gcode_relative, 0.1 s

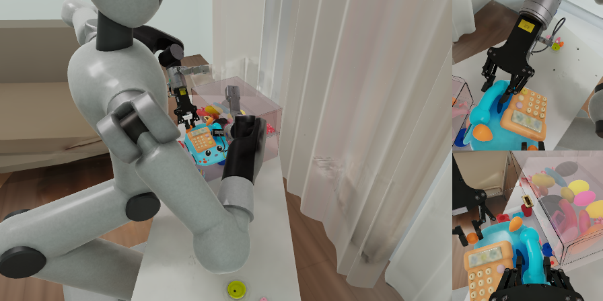R 318 102 232, 8 81 -58, 96 -21 -16, 32. L 230 176 247, 1 -64 -77, -91 -32 26, 17. Camera -72 -763 902, 34 71 -62, 91 -42 1

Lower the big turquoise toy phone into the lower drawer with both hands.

T1 G91 G1 X-0.8 Y5.1 Z-0.1 A-0.2 B-0.1 C0.6 S0.0
T2 G91 G1 X-1.8 Y4.3 Z-1.0 A0.0 B-0.2 C0.6 S0.0
